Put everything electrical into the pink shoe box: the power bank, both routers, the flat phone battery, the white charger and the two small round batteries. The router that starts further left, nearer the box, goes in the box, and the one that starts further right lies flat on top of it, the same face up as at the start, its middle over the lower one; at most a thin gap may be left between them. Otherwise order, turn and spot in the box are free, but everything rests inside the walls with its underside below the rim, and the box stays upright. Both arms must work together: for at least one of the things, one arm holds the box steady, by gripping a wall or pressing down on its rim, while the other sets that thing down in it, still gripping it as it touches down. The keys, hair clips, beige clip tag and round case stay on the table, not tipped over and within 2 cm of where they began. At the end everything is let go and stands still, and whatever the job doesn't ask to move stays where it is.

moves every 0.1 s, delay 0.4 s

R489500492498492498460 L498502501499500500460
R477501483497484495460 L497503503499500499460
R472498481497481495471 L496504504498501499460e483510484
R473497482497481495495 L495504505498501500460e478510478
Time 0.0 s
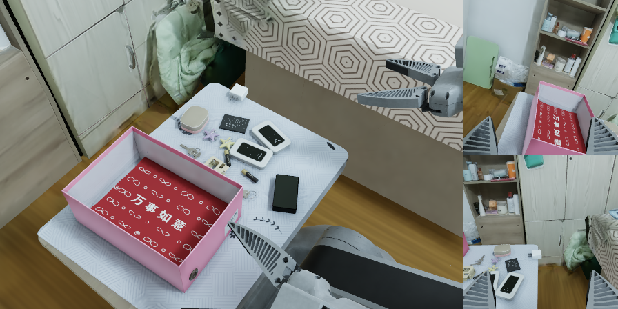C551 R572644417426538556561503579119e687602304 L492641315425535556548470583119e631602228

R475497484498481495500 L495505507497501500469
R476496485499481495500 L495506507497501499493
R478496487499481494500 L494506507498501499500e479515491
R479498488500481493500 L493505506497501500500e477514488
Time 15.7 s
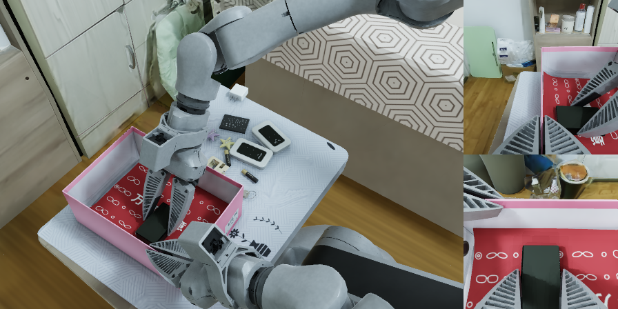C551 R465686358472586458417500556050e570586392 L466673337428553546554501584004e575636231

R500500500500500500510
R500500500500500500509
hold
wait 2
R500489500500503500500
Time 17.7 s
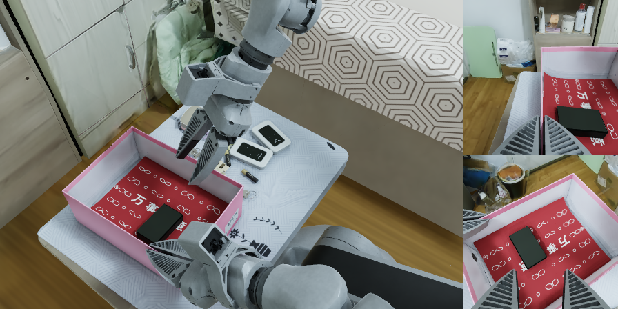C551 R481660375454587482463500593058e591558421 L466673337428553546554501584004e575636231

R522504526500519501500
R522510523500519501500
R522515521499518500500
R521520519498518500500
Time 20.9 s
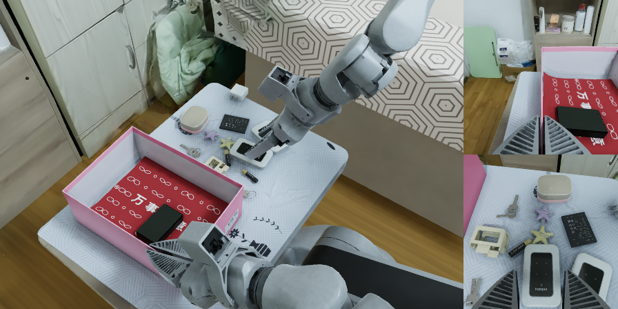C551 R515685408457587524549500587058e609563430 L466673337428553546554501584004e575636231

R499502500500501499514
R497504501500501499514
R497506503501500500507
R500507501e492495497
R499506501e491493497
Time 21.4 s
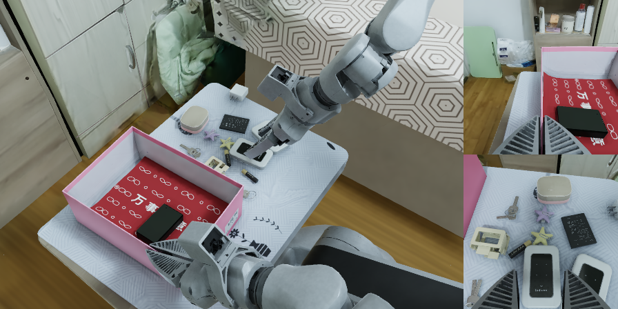C551 R514684408457587524550500587061e608563430 L466673337428553546554501584004e575636231

R495503503
R497505504
R500506503
R501507501
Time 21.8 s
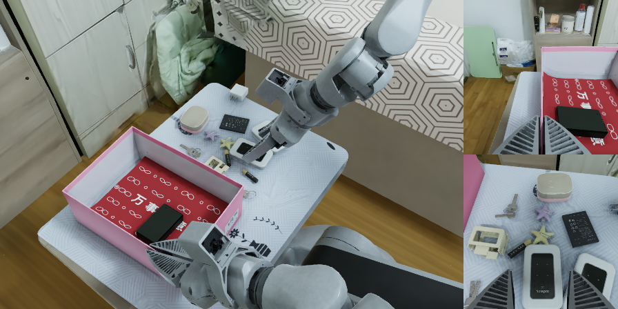C551 R514686408457587525550500587070e606563429 L466673337428553546554501584004e575636231

R501507501e493496497
R501507501e492495497
R497503502
R498503503
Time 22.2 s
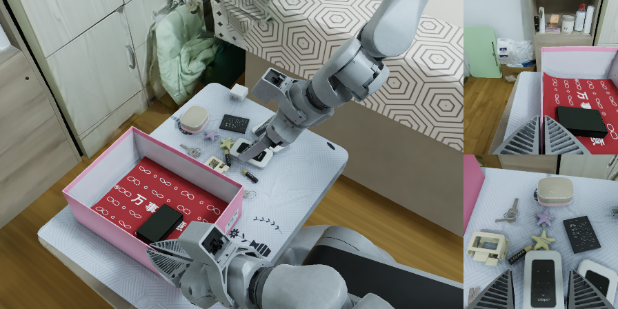C551 R512687409456586525550500587070e604562428 L466673337428553546554501584004e575636231

R499505503
R500506502
R501507501
R501507501
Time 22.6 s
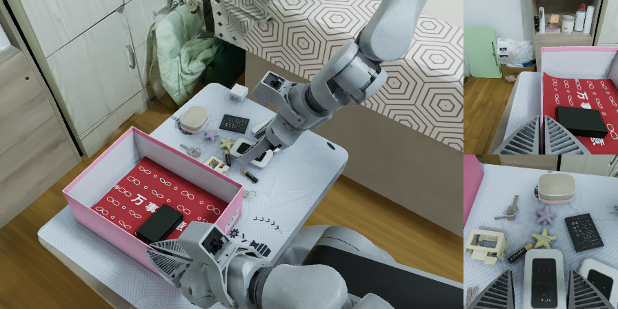C551 R511688409456586525550500587070e602562427 L466673337428553546554501584004e575636231

R501508501e494499497
R501508501e494498497
R498504502
R498503503
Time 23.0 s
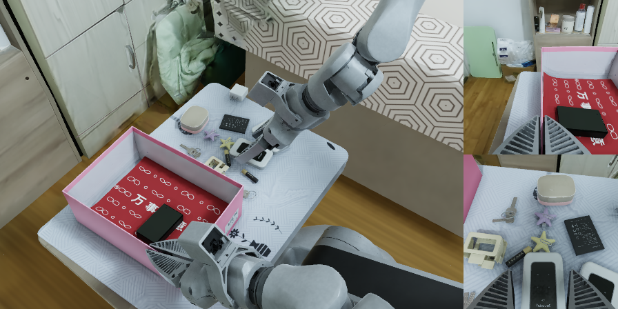C551 R510689410456586525550500587070e601562427 L466673337428553546554501584004e575636231

R500505503
R501506502
R502506501
R502504500
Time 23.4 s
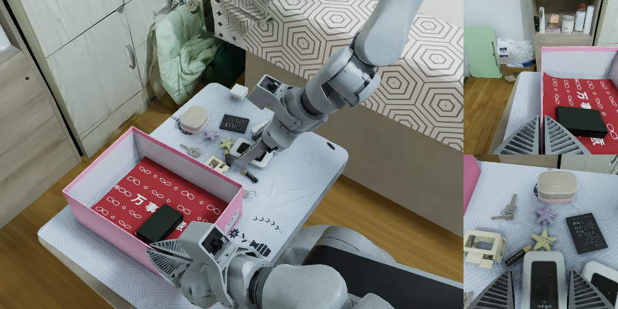C551 R510691410456587525550500587070e600562426 L466673337428553546554501584004e575636231

R502503500
R502503500
R502503500
R502503500
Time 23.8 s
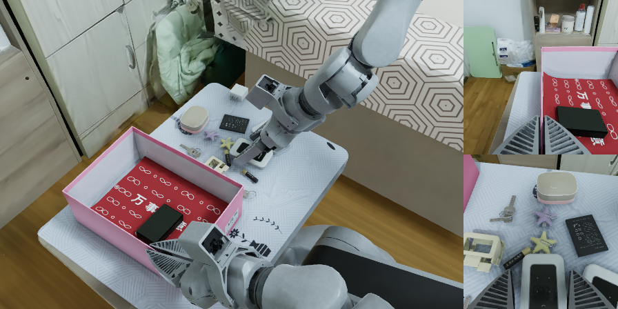C551 R509692411456586525550500587070e599563426 L466673337428553546554501584004e575636231

R502502500
hold
hold
R500500500500500500460
R500500500500500500460
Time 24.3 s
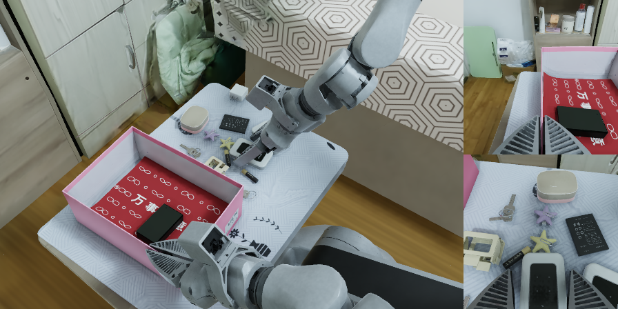C551 R509693411457586525550500587070e599563426 L466673337428553546554501584004e575636231

R500500500500500500460
R500500500500500500460
R500500500500500500460
R500491500
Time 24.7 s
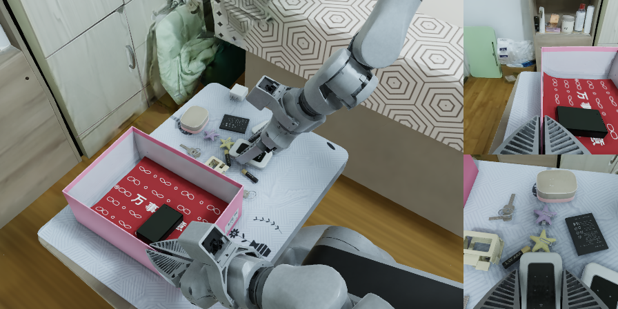C551 R509693411457587525550500587052e599563426 L466673337428553546554501584004e575636231

R500482500
R499465501
R498452502
R496465502
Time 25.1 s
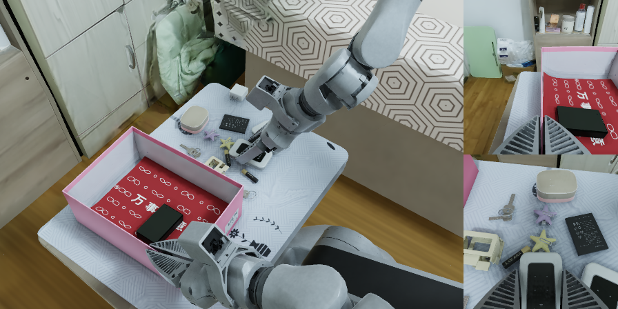C551 R510692411457587525550500587052e600562426 L466673337428553546554501584004e575636231

R496485502
R499496501
R499497500
R499497500
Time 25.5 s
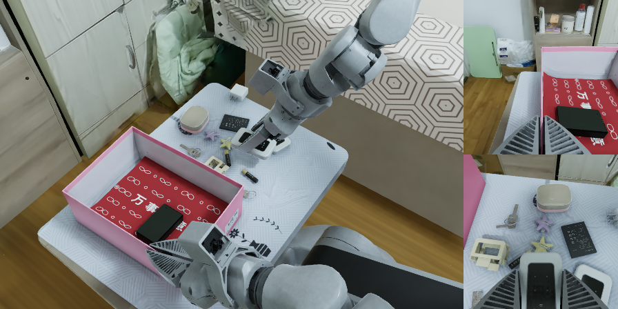C551 R510681411457587525550500587052e602555427 L466673337428553546554501584004e575636231

R499497500
R499497500
hold
hold
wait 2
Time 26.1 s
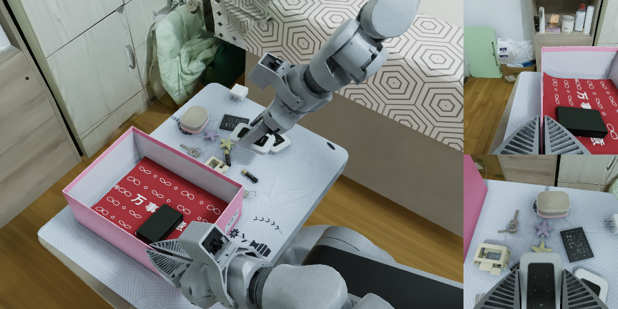C551 R510679411457587525550500587052e603553427 L466673337428553546554501584004e575636231

R489484494
R478467489
R467458486500498500490
R463458485501497500490
R462465485501497500490e477480482
R463472485501497500490e477486482
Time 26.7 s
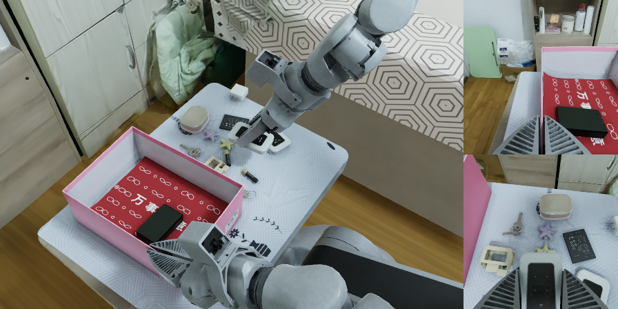C551 R507674409457587525550500586052e602551426 L466673337428553546554501584004e575636231

R463479484501496501490
R467488485501496500490
R469496484500497500490
R469501482499497500490
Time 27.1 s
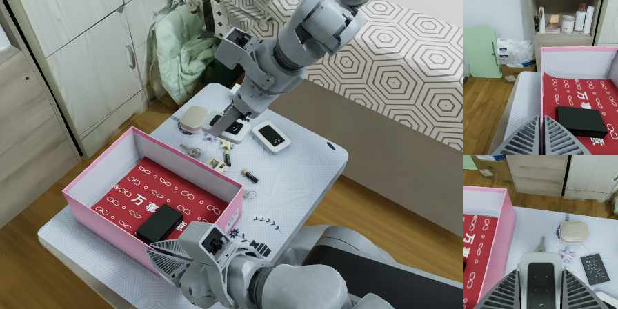C551 R493659402457587523548500588052e594544421 L466673337428553546554501584004e575636231

R469505481499497500490
R468506481500497499490
R469509480500496499490
R469511480500496500490e478527480
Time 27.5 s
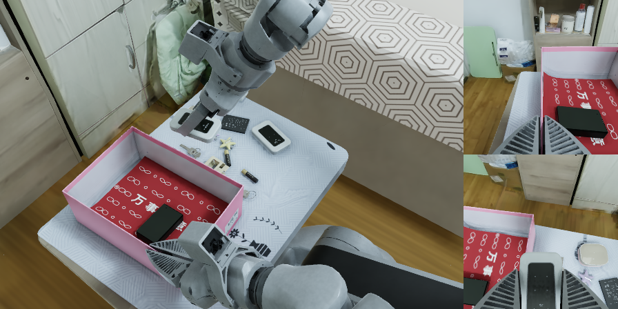C551 R479653396455587522544500590052e585544414 L466673337428553546554501584004e575636231

R470515481500497500490e480532479
R472521485500497499490
R475525485500497499490
R476527484500497500490
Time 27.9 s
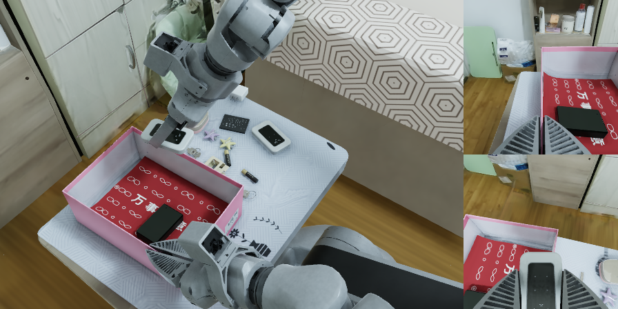C551 R466654389454587520540500592052e576550406 L466673337428553546554501584004e575636231

R483533487500497500490
R489538491
R495539494500497499490e497537483
R498536496e500533487
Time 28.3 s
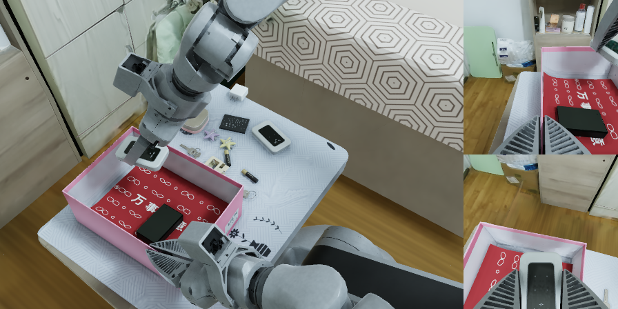C551 R454661383454587518537500593052e569562397 L466673337428553546554501584004e575636231

R502529498
R502523498
R501520500
R500518500
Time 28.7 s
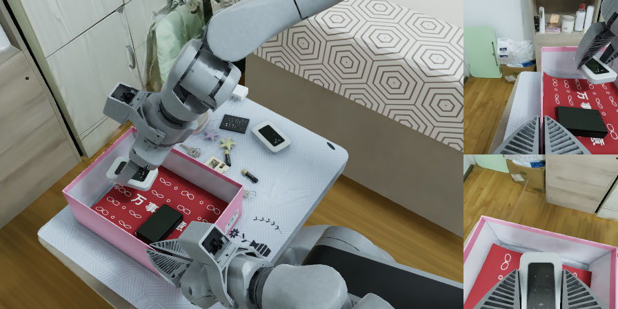C551 R449673381453587517534500594052e566574389 L466673337428553546554501584004e575636231

R500515500
R501513500
R500510500
R500509500e502513496
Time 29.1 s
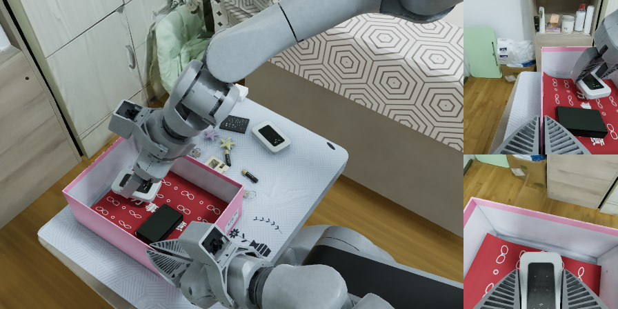C551 R449681380454587516533500594052e566580386 L466673337428553546554501584004e575636231

R501509500e503514496
R504512502
R502511503
R500506502
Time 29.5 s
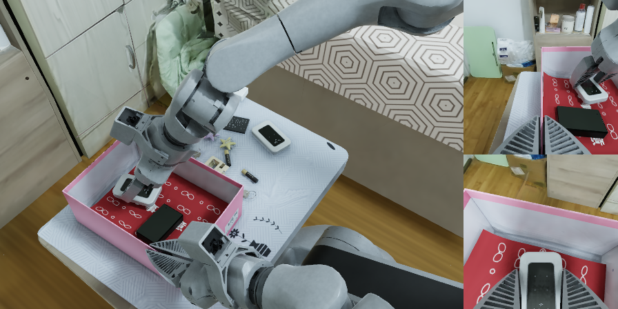C551 R449685380453587516533501594052e566584383 L466673337428553546554501584004e575636231

R501504500
R501503500
R501503500
R501503501
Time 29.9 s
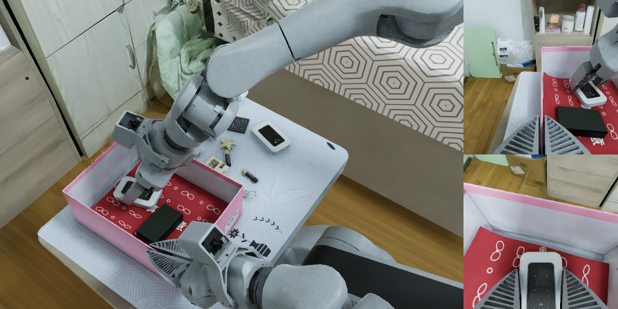C551 R449687380453587516534501594052e567587382 L466673337428553546554501584004e575636231

R501503501
R500502500
hold
hold
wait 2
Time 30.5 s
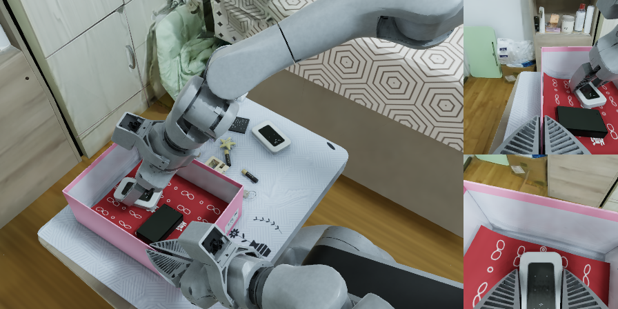C551 R449688380453587516533500594052e567588381 L466673337428553546554501584004e575636231

R501501501500500500514
R501501501500500500512
R501501500500500500511
hold
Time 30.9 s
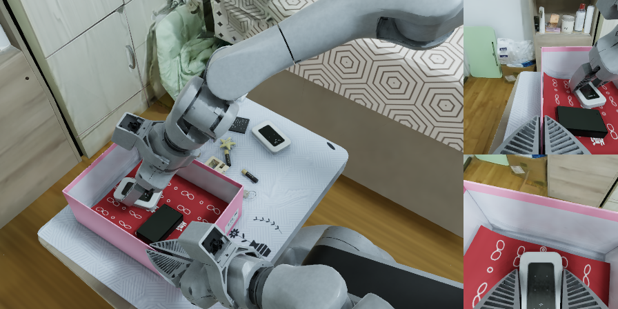C551 R449688380453587516533500594052e567588381 L466673337428553546554501584004e575636231

hold
hold
hold
R499488501
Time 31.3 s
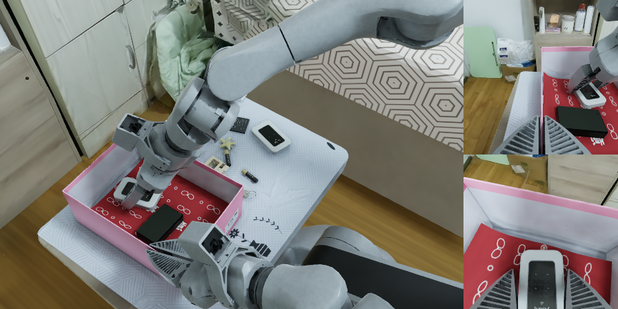C551 R450689380454587516533500594062e567588382 L466673337428553546554501584004e575636231

R499477501
R501460502500498500500
R503448504500497501500
R511443510500493501500
R518442515499489501500
R526453520499487501500
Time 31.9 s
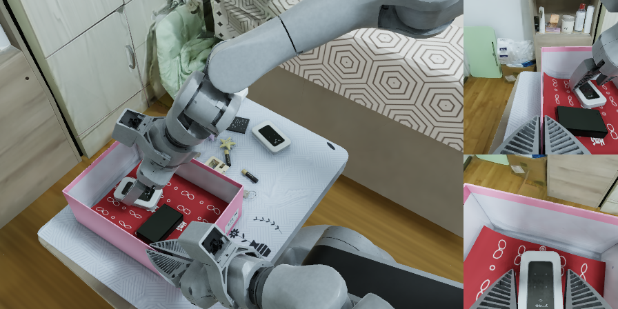C551 R451684380454587516532499595062e567583386 L466673337428553546554501584004e575636231

R531463523500487501500
R533477522500489500500
R531484520500490500500e531484530
R531490519500489499500
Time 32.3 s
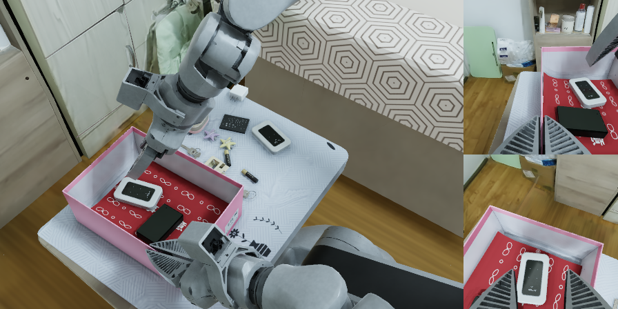C551 R456664383452587510520500598062e572567402 L466673337428553546554501584004e575636231

R532492518499489499500
R533496519500489500500
R533498519500489500500
R532501518499489499500
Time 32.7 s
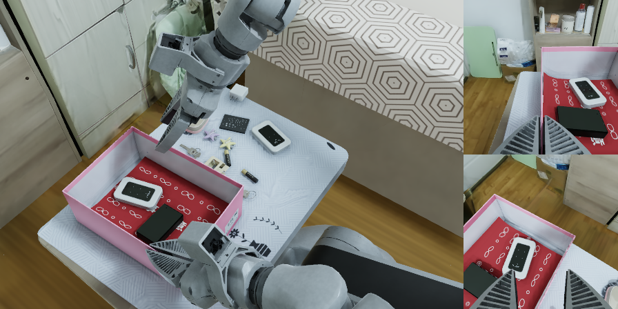C551 R469656391450587502503500600062e585557416 L466673337428553546554501584004e575636231

R532502519499489500500
R532505518500489500500
R530506517499490500500
R527507516499490500500
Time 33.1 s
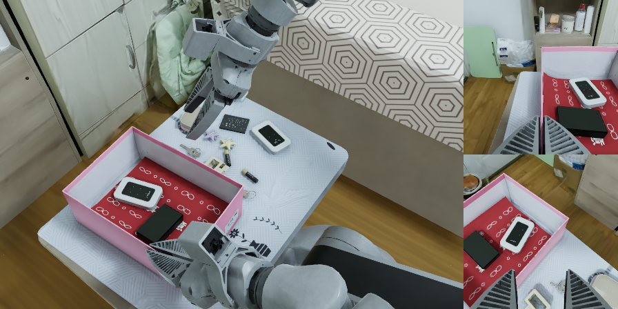C551 R481655398451587494486500599062e598553425 L466673337428553546554501584004e575636231

R527509516499490501500
R526510515499490501500
R526512514499490500500
R524514514499491501500
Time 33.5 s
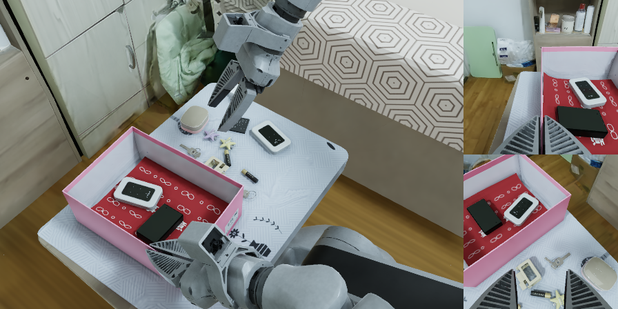C551 R495659406454587486470500595062e610554430 L466673337428553546554501584004e575636231

R523515515500492501500
R523517515500492500500
R524519514499492500500
R523521514499494500500
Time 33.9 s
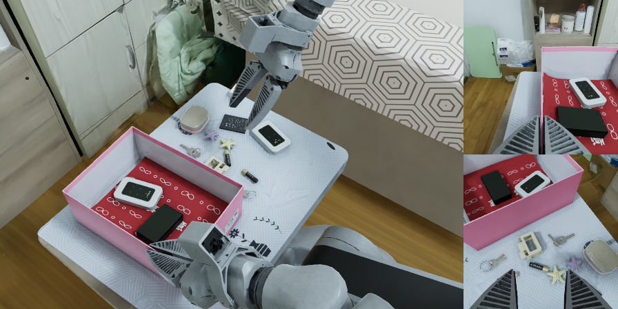C551 R506665412456587478456500590062e619556432 L466673337428553546554501584004e575636231

R521520512499496500500
R514513507
R511512506
R511512506
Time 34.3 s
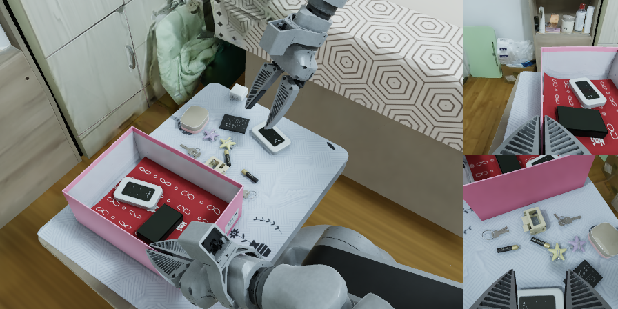C551 R516673418459587474445499584062e626559433 L466673337428553546554501584004e575636231

R511512505
R509509504
R507508503
R506507503
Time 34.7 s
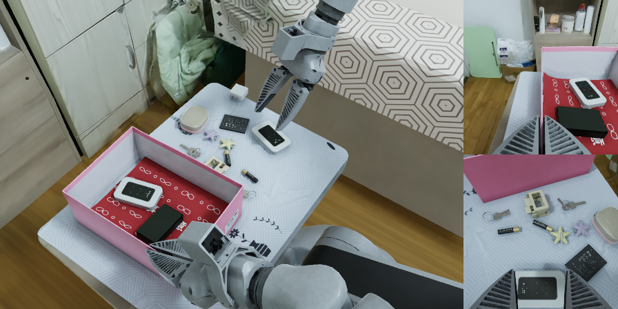C551 R522678422459587472443500582062e629562433 L466673337428553546554501584004e575636231

R505506502
R505505502
R505505502
R505505502
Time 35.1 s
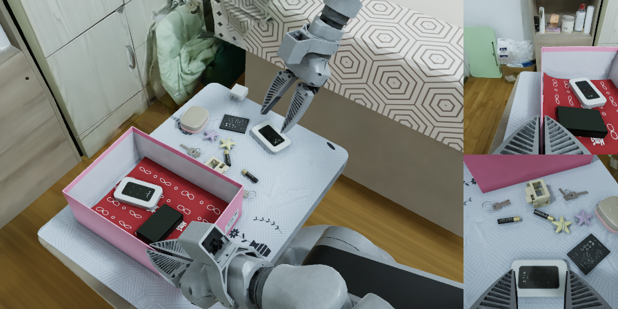C551 R525682423459587472443500582062e631563433 L466673337428553546554501584004e575636231

R505504502
R503502501
hold
hold
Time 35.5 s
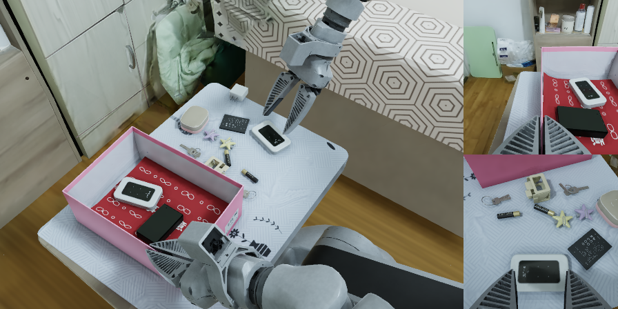C551 R526684424459587472443500582062e632564433 L466673337428553546554501584004e575636231

hold
hold
hold
R500501500500499500540
R500500500500499500540
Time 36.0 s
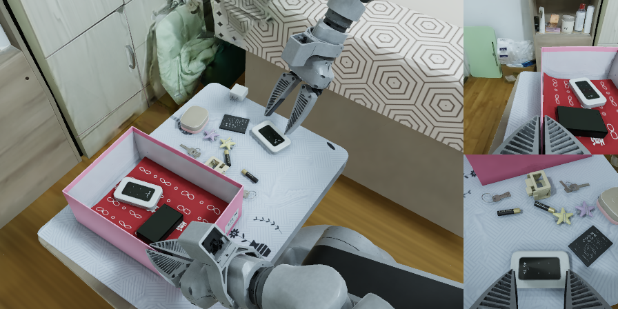C551 R527685425459587472443500582062e633565433 L466673337428553546554501584004e575636231

R500500500500500500533
R500500500500500500516
R499500500500500500507
hold
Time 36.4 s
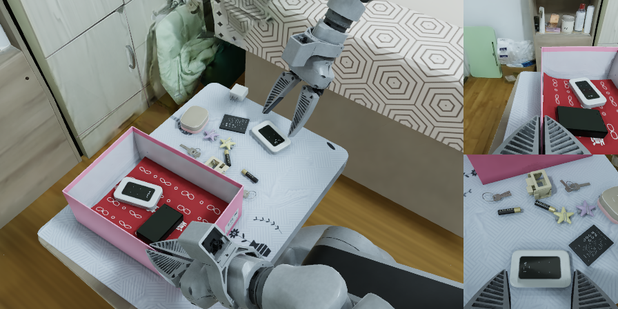C551 R527685425460587472443500582090e633565433 L466673337428553546554501584004e575636231

hold
hold
R497507498
R495512495
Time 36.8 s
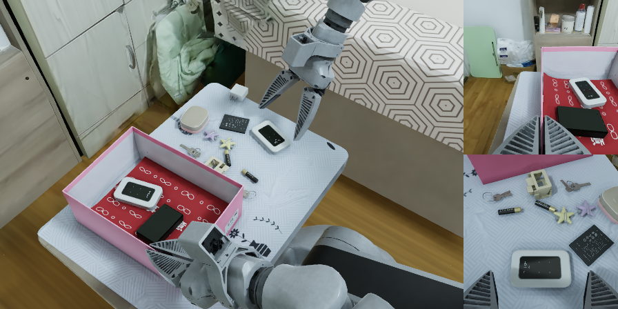C551 R527685425460587472443500582113e632565433 L466673337428553546554501584004e575636231

R495513494
R495510495
R495508496
R495506497
R495505497
R495504498
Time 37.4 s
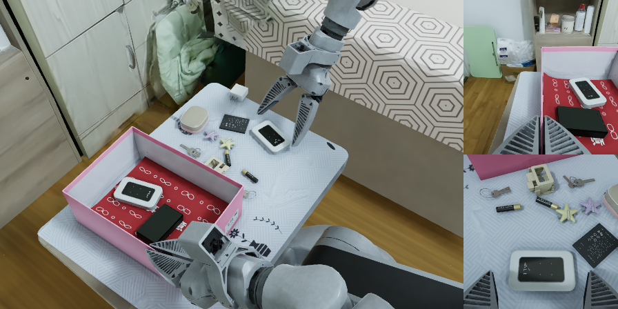C551 R526689423460587472443500582113e630567433 L466673337428553546554501584004e575636231

R495504498
R495505498
R496503498
R497501498
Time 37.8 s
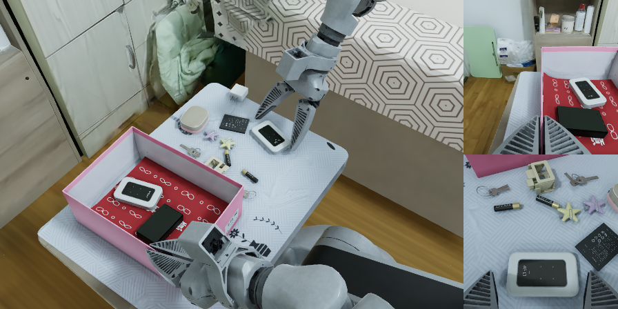C551 R525692422460587472443500582113e628569433 L466673337428553546554501584004e575636231

R497499499
R497499499
R497498500
R498498500
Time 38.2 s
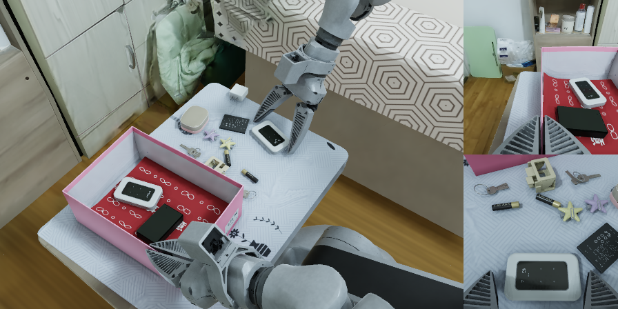C551 R524694422460587472442500582113e627570433 L466673337428553546554501584004e575636231

hold
R499499500500500501460
R499499500500500501460
R500500499500500500460
R501500499500500500460
R501500500500500500460
R501501501500500500460
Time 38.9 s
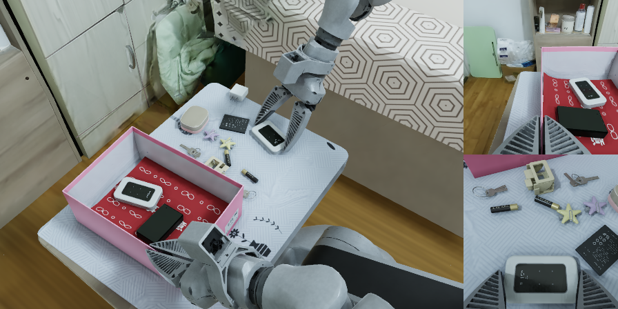C551 R524694422460587472443500582091e627570433 L466673337428553546554501584004e575636231

R500492501
R500482501
R501466500
R501455501
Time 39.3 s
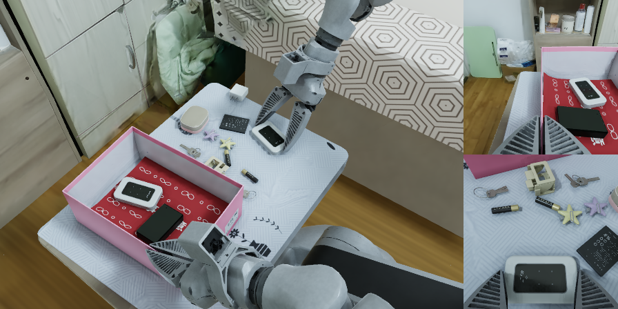C551 R524694421459587472443500582089e627569433 L466673337428553546554501584004e575636231

R499469502
R500488502
R503500500
R502501500
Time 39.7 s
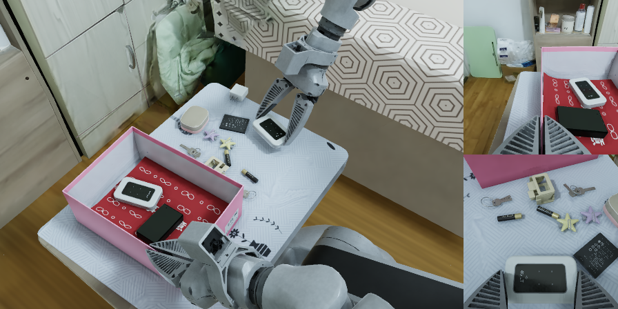C551 R524685421459587471442500582089e629566433 L466673337428553546554501584004e575636231

R502501500
R502501500
R502501500
hold
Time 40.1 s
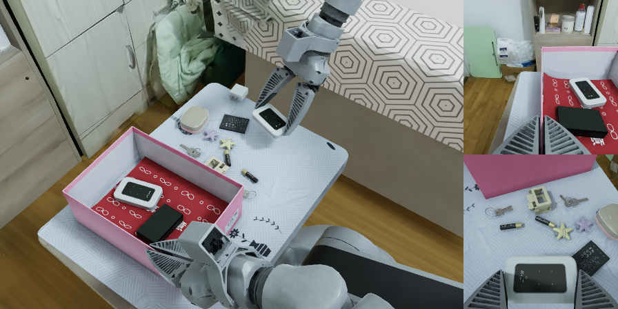C551 R523679421459587472443499582089e631562433 L466673337428553546554501584004e575636231

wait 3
R487486492
R473472484
R460464478501504501490
R458465476501509500490
R465472478501509500490
R471480483501509500490
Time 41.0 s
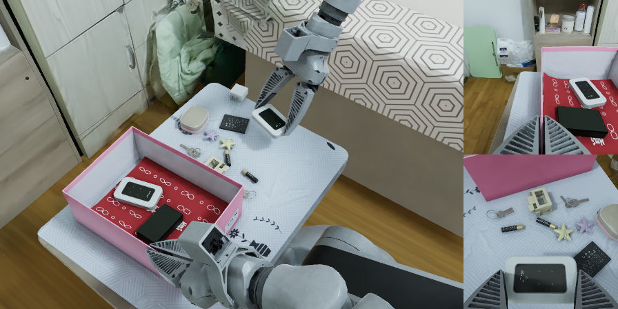C551 R521676419460587471443501582089e629560433 L466673337428553546554501584004e575636231

R473484484501510500490
R472485483501510500490
R472488482501510500490
R472490482501510500490
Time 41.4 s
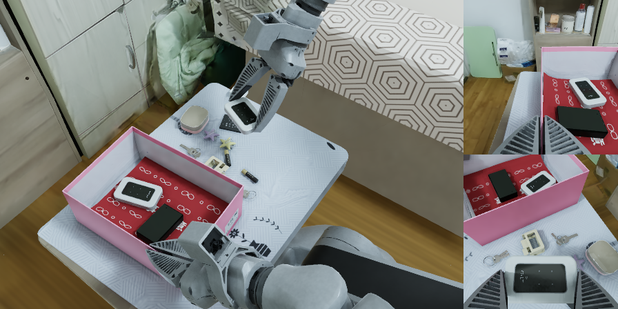C551 R506663411456587476454501589089e619555432 L466673337428553546554501584004e575636231

R472493482501511500490
R470494482501511500490
R470497482501511499490
R469499481501512499490
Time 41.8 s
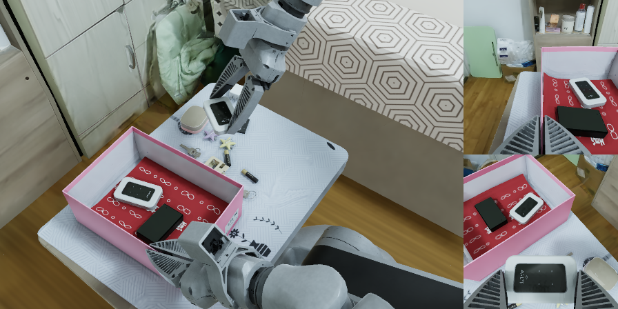C551 R494657404452587484470501595089e610552430 L466673337428553546554501584004e575636231

R469501480501512500490
R468502479500511501490
R467504480500511501490
R467506480501512501490
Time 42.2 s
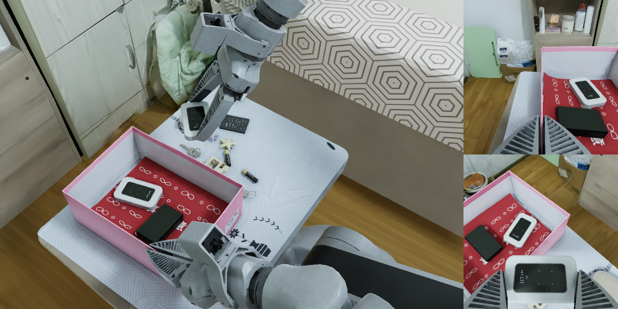C551 R482654397451587493487501599089e598552425 L466673337428553546554501584004e575636231

R468510479500511501490
R468514479500510501490
R471519482500510500490
R474523481500510500490
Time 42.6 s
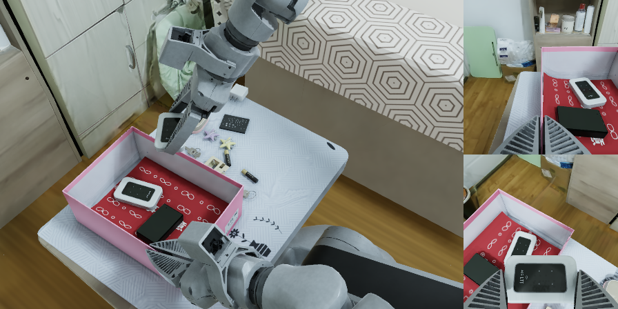C551 R470655390451587502505500600089e586556417 L466673337428553546554501584004e575636231

R479529484500510500490
R484532486500509501490
R490533490500507501490
R495532494500505500490
